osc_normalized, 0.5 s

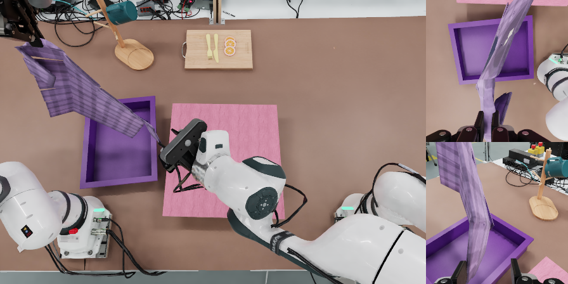R 173 154 374, 57 63 -53, 75 -66 4, 50. L 273 366 655, 0 18 -98, -100 -1 0, 11. Camera -87 23 1038, 35 1 -94, -1 -100 -1

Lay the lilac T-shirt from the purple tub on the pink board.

[-0.003, 0.000, -0.001, 0.000, 0.002, -0.001, -0.13, 0.000, 0.000, 0.000, 0.000, 0.000, 0.000, 1.00]
